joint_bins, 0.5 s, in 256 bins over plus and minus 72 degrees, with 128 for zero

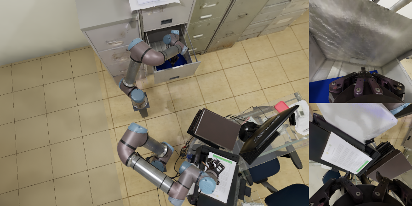R joints 44 -126 111 -95 -69 -41, 379 -373 1182, 48 1 -88, 1 100 2, 88. L joints 121 -61 94 -88 -117 -56, 406 568 840, -19 -65 -74, -96 -1 26, 0. Camera 39 -107 2306, 6 23 -97, 97 -26 0

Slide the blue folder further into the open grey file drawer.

128 128 128 128 128 128 255 128 130 129 125 128 128 0
